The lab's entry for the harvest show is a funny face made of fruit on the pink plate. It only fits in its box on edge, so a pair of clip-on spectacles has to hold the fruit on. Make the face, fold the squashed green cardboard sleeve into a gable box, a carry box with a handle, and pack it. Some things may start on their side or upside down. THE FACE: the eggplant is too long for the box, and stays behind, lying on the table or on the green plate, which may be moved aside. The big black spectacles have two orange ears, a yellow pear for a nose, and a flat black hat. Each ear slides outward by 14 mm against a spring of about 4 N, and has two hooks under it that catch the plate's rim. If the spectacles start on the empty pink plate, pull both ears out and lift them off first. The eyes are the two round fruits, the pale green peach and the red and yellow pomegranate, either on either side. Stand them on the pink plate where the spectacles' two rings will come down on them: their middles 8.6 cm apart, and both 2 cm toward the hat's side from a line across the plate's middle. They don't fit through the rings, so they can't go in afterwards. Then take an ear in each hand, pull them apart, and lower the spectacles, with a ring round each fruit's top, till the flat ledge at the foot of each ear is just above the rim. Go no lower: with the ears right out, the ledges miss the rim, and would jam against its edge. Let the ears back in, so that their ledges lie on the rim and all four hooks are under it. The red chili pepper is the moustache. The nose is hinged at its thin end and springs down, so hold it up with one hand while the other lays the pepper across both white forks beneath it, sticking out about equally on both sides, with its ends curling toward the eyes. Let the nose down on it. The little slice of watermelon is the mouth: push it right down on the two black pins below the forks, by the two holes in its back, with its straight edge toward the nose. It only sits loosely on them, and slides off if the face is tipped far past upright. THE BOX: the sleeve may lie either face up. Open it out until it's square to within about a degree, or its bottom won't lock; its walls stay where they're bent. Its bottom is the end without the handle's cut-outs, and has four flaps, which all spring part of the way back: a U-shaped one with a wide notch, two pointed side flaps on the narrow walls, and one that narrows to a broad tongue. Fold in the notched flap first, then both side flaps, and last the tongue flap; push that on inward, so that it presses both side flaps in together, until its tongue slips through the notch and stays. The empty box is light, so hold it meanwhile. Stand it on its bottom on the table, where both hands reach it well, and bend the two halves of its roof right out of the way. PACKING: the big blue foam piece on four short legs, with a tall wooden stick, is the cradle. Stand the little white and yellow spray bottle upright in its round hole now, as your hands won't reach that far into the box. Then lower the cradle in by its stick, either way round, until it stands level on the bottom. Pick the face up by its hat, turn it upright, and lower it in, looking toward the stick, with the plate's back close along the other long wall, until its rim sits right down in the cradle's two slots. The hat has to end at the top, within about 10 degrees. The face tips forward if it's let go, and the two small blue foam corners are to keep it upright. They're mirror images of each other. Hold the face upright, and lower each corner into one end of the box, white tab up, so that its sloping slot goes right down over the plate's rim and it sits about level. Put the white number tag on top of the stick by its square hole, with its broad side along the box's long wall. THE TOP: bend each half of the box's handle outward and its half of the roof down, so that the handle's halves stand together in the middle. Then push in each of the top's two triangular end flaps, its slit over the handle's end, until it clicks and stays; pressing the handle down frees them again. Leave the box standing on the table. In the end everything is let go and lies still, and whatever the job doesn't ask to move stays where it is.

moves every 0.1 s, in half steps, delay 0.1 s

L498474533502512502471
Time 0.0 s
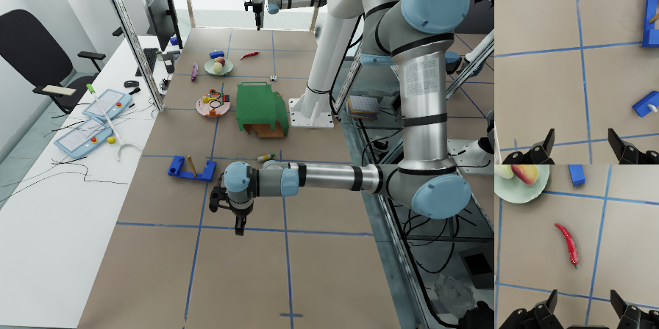C556 R527702713507600497491503600088 L502698319503600499515501599088

L495446565506526503471
L493420596509538505460
L492404616511546505460
L489394627513550506460
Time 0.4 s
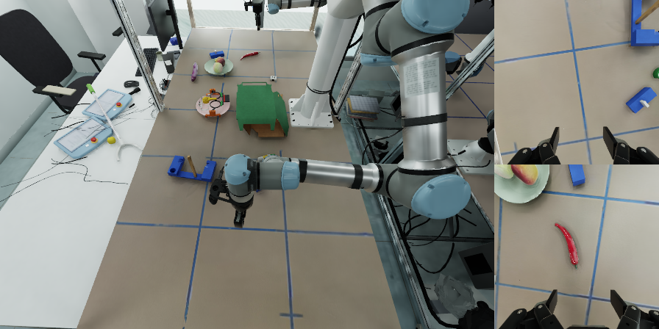C556 R527702713507600497491503600088 L502693324502600501523499597067

L490390631513552506460
L492416602511542505460
L495440569506528503460
L498466541504516501461
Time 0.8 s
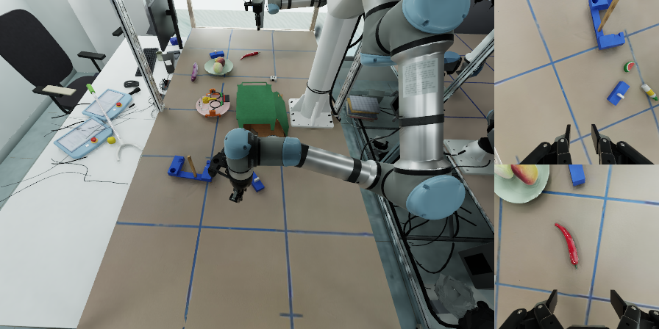C556 R527702713507600497491503600088 L500681339500600506542495591032

L499482520502508502476
L499490510502504500486
L499494506500502500492
L499496504
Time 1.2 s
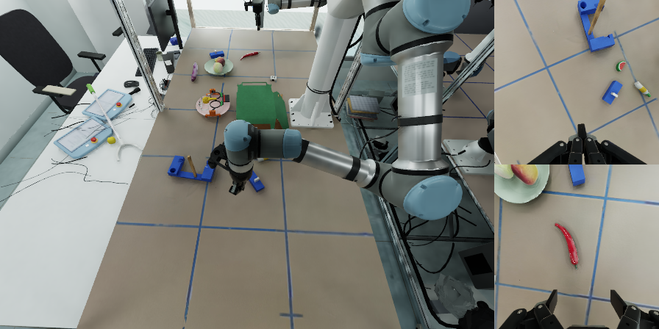C556 R527702713507600497491503600088 L500678342500600507546494588001

L499498504
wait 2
L489502510500504500500
L458512532496512501500
L413528572492526503500
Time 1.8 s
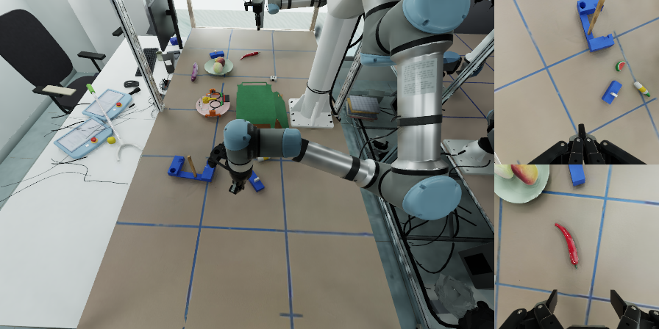C556 R527702713507600497491503600088 L500678343501600507547494588000

L364550630488542504500
L322574702487558506500
L351564678489550506500
L336584749491560507500
